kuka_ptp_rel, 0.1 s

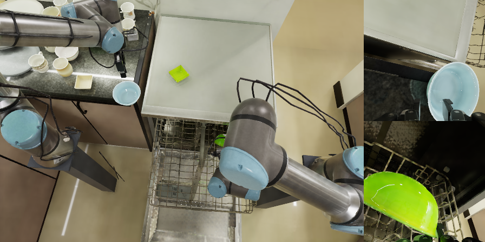R joints 168 -27 131 -175 -144 -109, 150 -227 -186, 75 -36 -55, 1 -83 55, 8. L joints 51 -81 120 -114 -110 -141, 338 309 87, -41 -11 -91, -88 -23 42, 33. Camera -240 19 940, 41 2 -91, 10 -99 2

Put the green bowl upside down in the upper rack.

R: PTP_REL {A1 -0.48, A2 2.21, A3 -0.83, A4 -2.09, A5 -1.47, A6 -1.89}
R: GRIP(0.0)
L: GRIP(32.4)
